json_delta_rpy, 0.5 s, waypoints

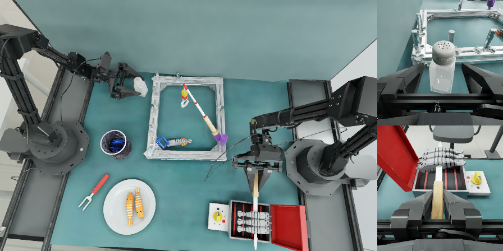R -103 -236 91, -94 -1 -35, 0 100 -2, 15. L 279 216 53, -4 -97 -25, -100 4 2, 66. Camera -175 -21 802, 36 2 -93, 7 -100 1

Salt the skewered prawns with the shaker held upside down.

{"right": {"position": {"x": 0.9, "y": 3.4, "z": -28.8}, "rotation": {"roll": -0.7, "pitch": -1.5, "yaw": -0.5}, "grip": 0.00}, "left": {"position": {"x": 1.8, "y": 37.5, "z": 8.7}, "rotation": {"roll": 0.0, "pitch": 0.2, "yaw": 0.1}}}
